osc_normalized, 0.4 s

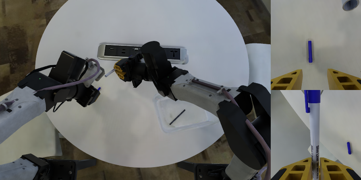R 357 71 97, 29 83 -48, -61 -22 -76, 8. L 277 165 82, 28 -21 -94, -58 -81 1, 31. Camera 71 -8 725, 31 2 -95, 3 -100 -1

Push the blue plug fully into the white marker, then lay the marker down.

[-0.002, 0.003, 0.000, 0.000, 0.000, 0.000, 1.00, -0.019, 0.051, -0.100, -0.059, -0.091, 0.012, 0.27]
